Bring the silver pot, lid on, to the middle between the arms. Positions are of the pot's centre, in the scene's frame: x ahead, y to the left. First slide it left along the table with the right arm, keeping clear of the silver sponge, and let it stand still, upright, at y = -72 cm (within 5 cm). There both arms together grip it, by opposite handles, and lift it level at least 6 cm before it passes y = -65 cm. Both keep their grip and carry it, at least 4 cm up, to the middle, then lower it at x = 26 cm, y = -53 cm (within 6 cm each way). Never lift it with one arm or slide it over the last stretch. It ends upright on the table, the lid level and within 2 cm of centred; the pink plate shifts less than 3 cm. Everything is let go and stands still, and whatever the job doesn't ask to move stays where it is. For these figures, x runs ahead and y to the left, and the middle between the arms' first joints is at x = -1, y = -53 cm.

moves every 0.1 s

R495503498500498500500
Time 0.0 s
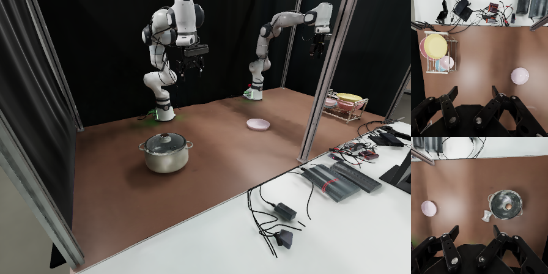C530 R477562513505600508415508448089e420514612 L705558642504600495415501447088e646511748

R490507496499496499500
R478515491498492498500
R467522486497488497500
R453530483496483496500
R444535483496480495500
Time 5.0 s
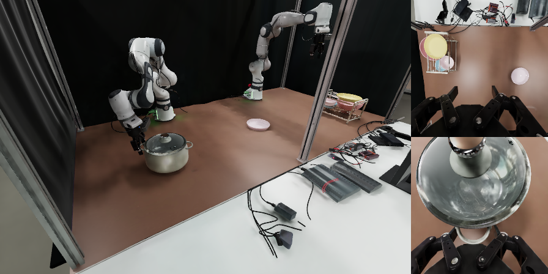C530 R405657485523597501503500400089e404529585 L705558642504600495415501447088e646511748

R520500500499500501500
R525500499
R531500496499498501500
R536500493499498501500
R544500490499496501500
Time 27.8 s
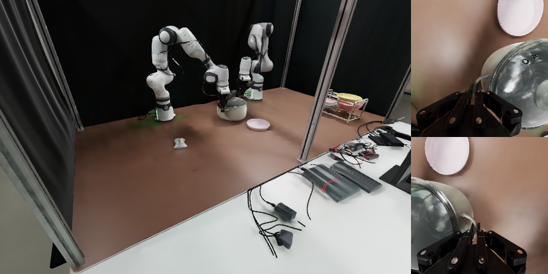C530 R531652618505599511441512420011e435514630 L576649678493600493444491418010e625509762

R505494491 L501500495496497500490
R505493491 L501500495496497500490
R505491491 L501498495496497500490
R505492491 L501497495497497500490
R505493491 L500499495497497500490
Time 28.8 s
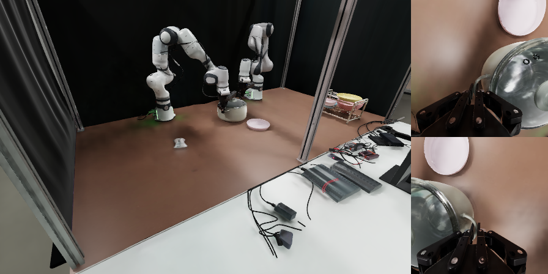C530 R531653617506599510442512420011e436514629 L576652678494599492444490418010e625509759

R503499492 L500500495498497501490
R503499492 L500500495498497501490
R503499492 L500500495498497501490
R503499492 L500500495498497501490
R503499492 L499500495498497501490
R500500500500500500490 L500500500500500500490
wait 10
R500500501500500500519 L500500500500500500520
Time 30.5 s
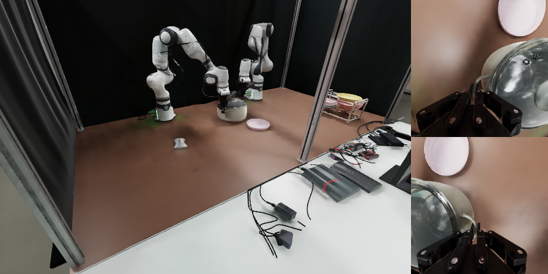C530 R532653617507599510441512420011e437514629 L576652677494599491444489418010e625509759

R500500500500500500519 L500500500500500500520
R500500501500500500519 L500500500500500500520
R498501502500499501510 L500500500500500500510
R498501503
R498501504
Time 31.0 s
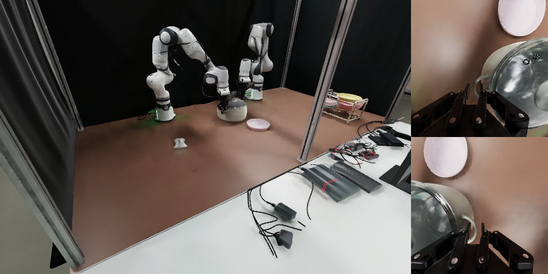C530 R532653616507599510440512421030e437514629 L576652677494599491444489418030e625509759

R498500504
R499500504
R499500503
R499499502
R498499501
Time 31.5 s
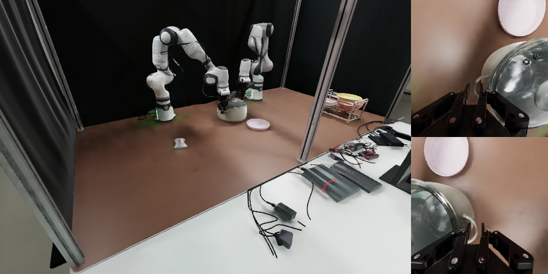C530 R532653617507599510441512420030e437514629 L576652677494599491444489418030e625509759

hold
hold
hold
R500493499 L501494501
R499487499 L501488501
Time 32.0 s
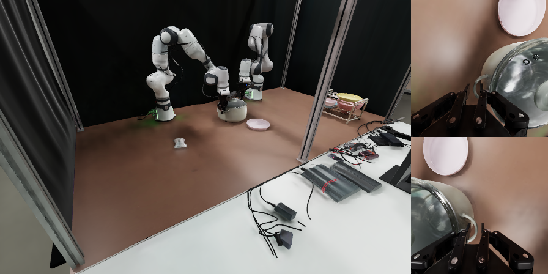C530 R531653617506599510441512420030e436514629 L576652677494599491444489418030e625509760

R499474497 L502475502
R498462496 L503463504
R497447494 L503448506
R496438493 L503438508
R495434493501500498530 L503433510500501500530
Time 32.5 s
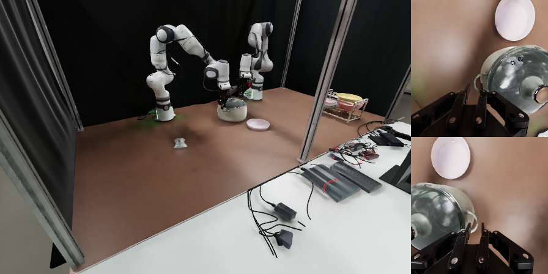C530 R531640615505600509441510420032e429512633 L577640677495599491445490417032e626509770

R495434494501500498530 L503433512500501501530
R495442496502500498540 L503440512500501501540
R495450497503500498540 L502448512501501502540
R497463499503500498537 L501462511501501502536
R498473500503500498528 L499472509501501502526
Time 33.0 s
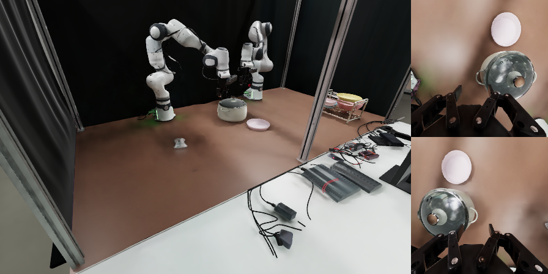C530 R529622613505600507441509420073e419509638 L579621678496599490445489417076e629510786

R500484501503499498519 L498484508502502502516
R500491502504499499511 L496491507502502502507
R501495502504499499500 L496495507503502502500
R502496501504500498500 L495496506503501502500
R503495501504500498500 L495496506502501502500
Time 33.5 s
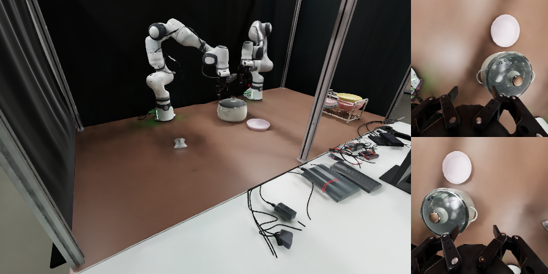C530 R529620613505600508441509420088e418509639 L579619679496599490445489417088e630511788

R503495501504500498500 L495495505502501502500
R502496501503499498500 L496496505
R501497500 L498497503
R500498501 L499498502
hold
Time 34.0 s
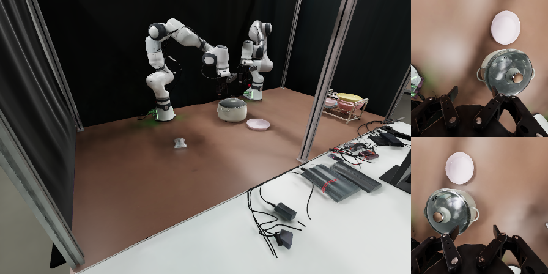C530 R529619613507599511442513420088e418509639 L578618680494599492444490417088e630511788

hold
hold
hold
hold
hold
